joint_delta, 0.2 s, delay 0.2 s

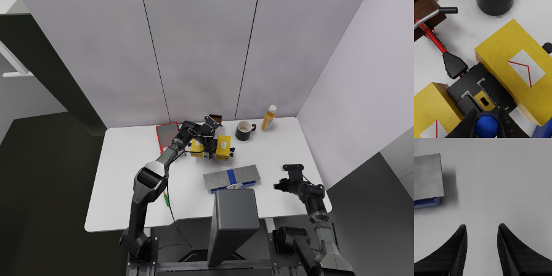R joints -8 52 -30 5 43 -14, 213 -325 178, 52 2 -85, 3 -100 0, 28. L joints -34 123 -113 -8 58 22, 440 -3 182, 29 -35 -89, -78 -62 -1, 17. Camera -127 34 1072, 55 -3 -84, -5 -100 0

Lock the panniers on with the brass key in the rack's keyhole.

R500500500500500500501 L506532461472515548483
